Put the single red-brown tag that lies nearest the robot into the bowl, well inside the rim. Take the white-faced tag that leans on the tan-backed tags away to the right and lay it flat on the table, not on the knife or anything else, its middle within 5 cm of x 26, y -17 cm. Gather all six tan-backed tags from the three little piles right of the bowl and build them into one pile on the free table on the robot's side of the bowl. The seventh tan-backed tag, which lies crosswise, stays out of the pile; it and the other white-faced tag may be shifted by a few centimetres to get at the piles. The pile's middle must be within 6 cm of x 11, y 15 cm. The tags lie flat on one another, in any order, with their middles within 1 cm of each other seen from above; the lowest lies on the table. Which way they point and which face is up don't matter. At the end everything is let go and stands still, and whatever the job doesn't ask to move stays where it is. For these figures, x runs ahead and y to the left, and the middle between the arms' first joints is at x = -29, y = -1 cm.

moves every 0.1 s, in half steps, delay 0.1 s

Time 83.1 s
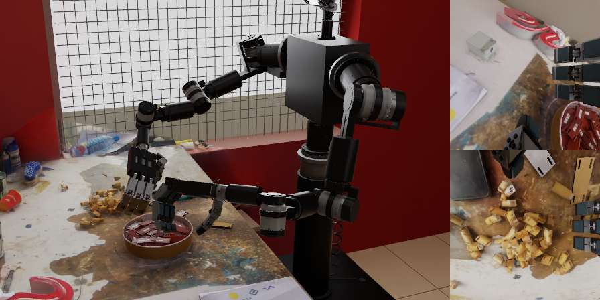C520 R420713700460586530546491588114e474645785 L473686582488592462403482487058e573674605

R511500506500492500500
R511500506500494500500
R511500506501494498500
R507500505501494498500e498492493
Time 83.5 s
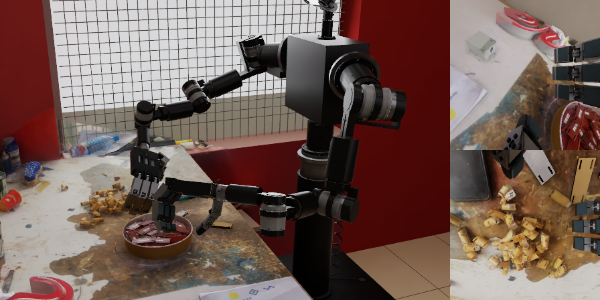C520 R423713700458586528541491591114e474645785 L473686582488592462403482487058e573674605

R508500503
R508500503
R507502505
R505502504
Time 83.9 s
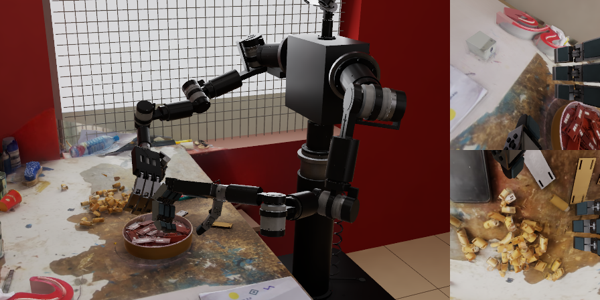C520 R424713701458587528540490591114e474645785 L473686582488592462403482487058e573674605

R506502502
R506500502
R504500501
R503502503
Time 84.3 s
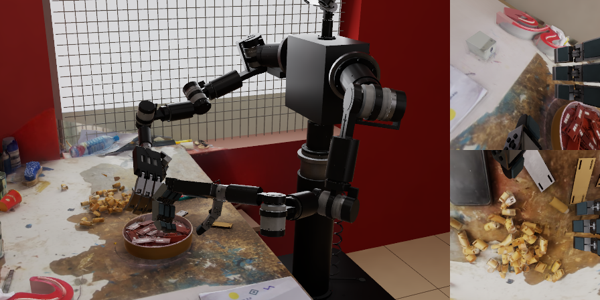C520 R425713701458587528540490591114e475647787 L473686582488592462403482487058e573674605

R505500504
R505500504
R503502503
R504502501e511510498
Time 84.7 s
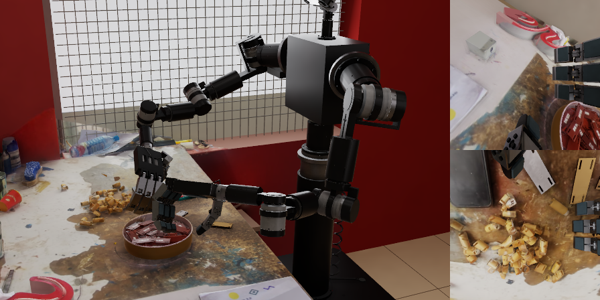C520 R426713702458587527540490591114e475649788 L473686582488592462403482487058e573674605

R506500502e513512498
R507502505
R503502503
hold
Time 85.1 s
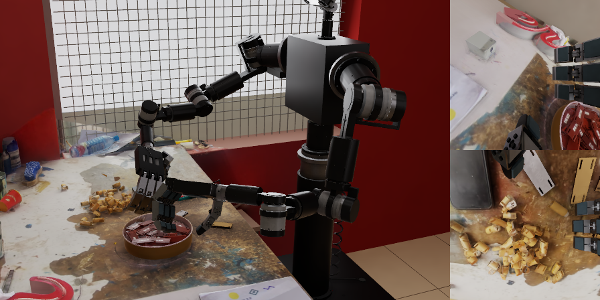C520 R427713702458587527540490591114e476650788 L473686582488592462403482487058e573674605

hold
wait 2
R511500506
R522502510500498500500
R524504515500496500500
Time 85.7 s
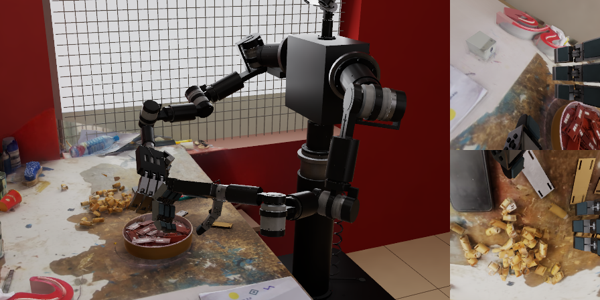C520 R429713703458587527539491591114e477652790 L473686582488592462403482487058e573674605

R519502513
R519502511
R523502513
R527504514
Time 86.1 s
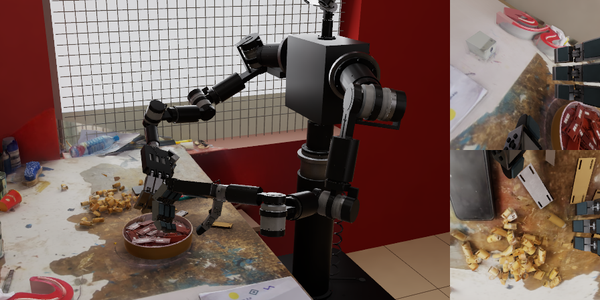C520 R434713705458587527539490592114e480657795 L473686582488592462403482487058e573674605

R525502513
R525502513
R525502513
R525502513
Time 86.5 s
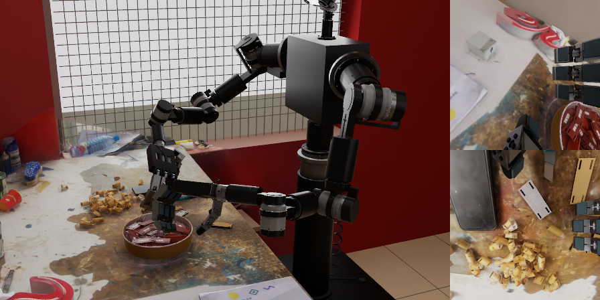C520 R439713708458587527539491592114e483661800 L473686582488592462403482487058e573674605

R525502513
R525502513
R525502513500502500500
R525502513
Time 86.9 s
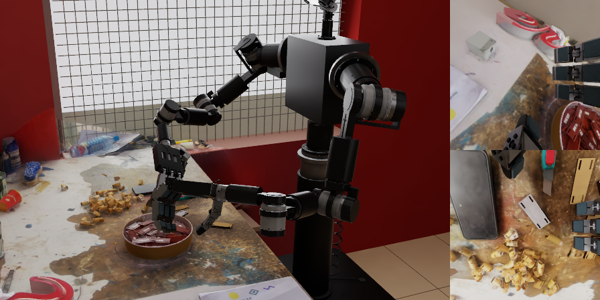C520 R444713710458587527539491592114e486665805 L473686582488592462403482487058e573674605

R525502513
R525502513
R526502511500502500500
R528502512e524516515
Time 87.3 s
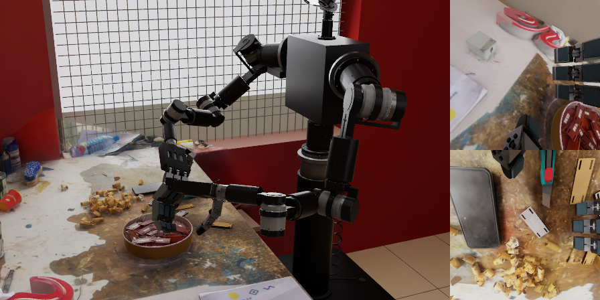C520 R450713713458587527540491591114e490668809 L473686582488592462403482487058e573674605

R527502514
R528502512
R528502512500502500500
R526502511
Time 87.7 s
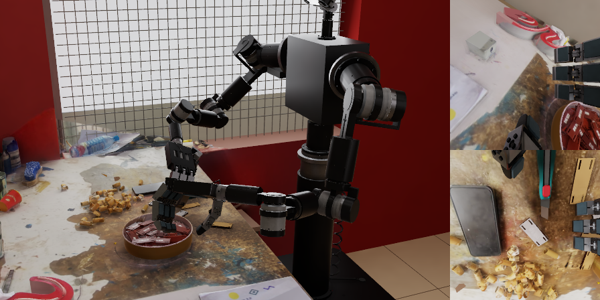C520 R455713715459587527541491591114e494671813 L473686582488592462403482487058e573674605

R525502513
R525500513
R528502512503502499500
R528502512
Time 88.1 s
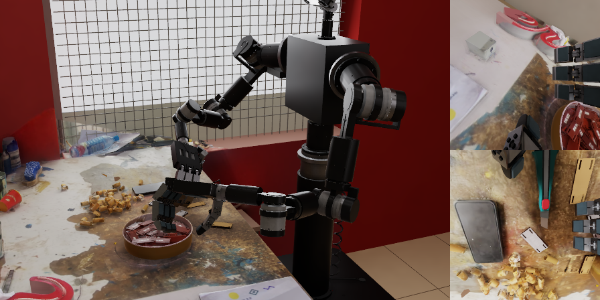C520 R460713718459587528542491590114e497673817 L473686582488592462403482487058e573674605

R526502511
R526502511
R526502511
R526500511500502500500
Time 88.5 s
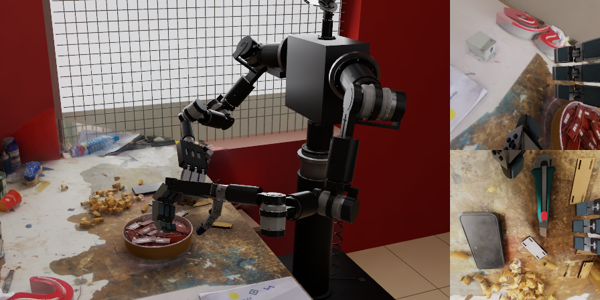C520 R466713720459587528542491590114e501675820 L473686582488592462403482487058e573674605

R528500512
R528502512
R526502511
R526502511
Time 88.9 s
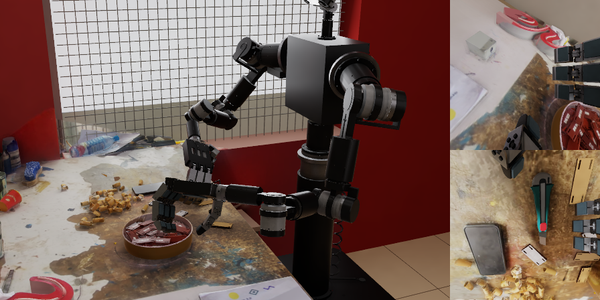C520 R471713722459587528543491590114e504676824 L473686582488592462403482487058e573674605

R526502511500502500500
R517500506
R515502505
R517500506
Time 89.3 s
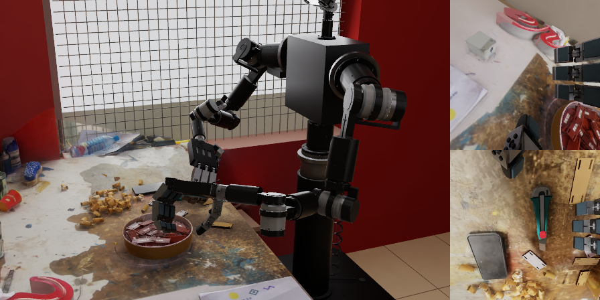C520 R475713724459587529543491590114e507677827 L473686582488592462403482487058e573674605

R518500509
R516500508
R516502508
R515502505
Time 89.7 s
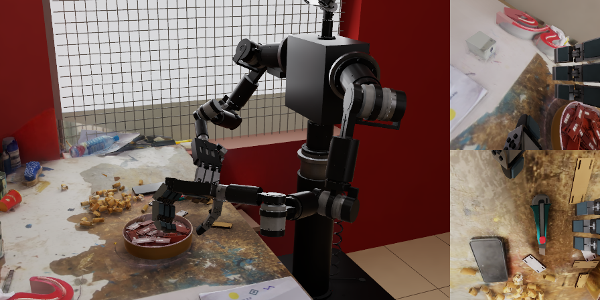C520 R479713725459587529543491590114e509677828 L473686582488592462403482487058e573674605

R511500504
R509500503
R509500503500502500500
R509500503
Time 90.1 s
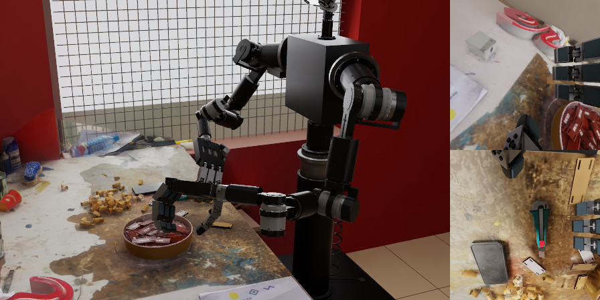C520 R481713726459587529544491589114e511677830 L473686582488592462403482487058e573674605

R509502503
R509502503
R508500503
R508500503
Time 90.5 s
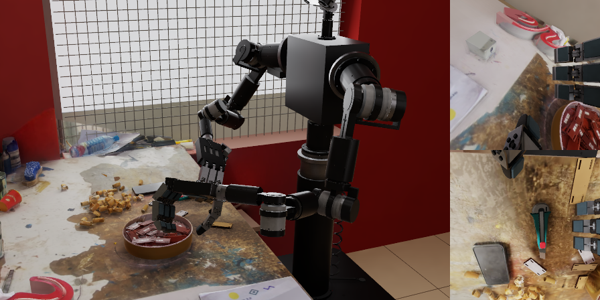C520 R482713727459586529544491589114e512678831 L473686582488592462403482487058e573674605

R508500503
R506502502
R506500502
R506500502
